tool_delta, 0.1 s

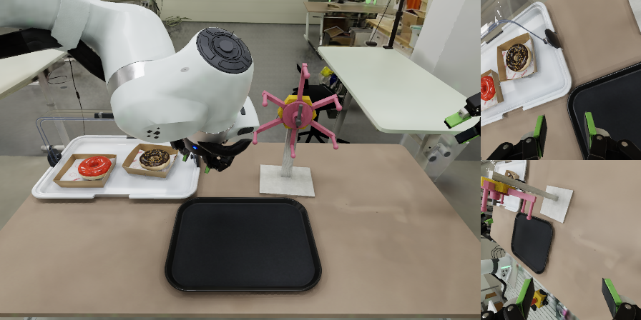R 473 325 522, -68 72 9, 72 64 28, 87. L -90 395 493, -21 86 46, 90 36 -26, 52. Camera 581, 1 62 79, 100 -2 0

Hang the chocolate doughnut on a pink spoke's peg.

R500500500500500500501 L501479520492495463499
